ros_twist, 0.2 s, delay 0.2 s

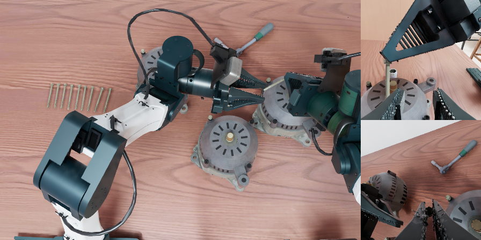R 345 -156 236, 77 45 -45, 20 -84 -51, 8. L 321 -94 220, -13 -99 -7, -99 13 8, 25. Camera -3 1 921, 35 8 -93, 5 -100 -7

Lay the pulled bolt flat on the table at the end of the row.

right_twist: {linear: {x: 0.000, y: 0.000, z: 0.000}, angular: {x: 0.00, y: 0.00, z: 0.00}}
right_gripper: {position: 0.003}
left_twist: {linear: {x: 0.000, y: -0.001, z: 0.002}, angular: {x: 0.00, y: -0.02, z: -0.01}}
left_gripper: {position: 0.024}
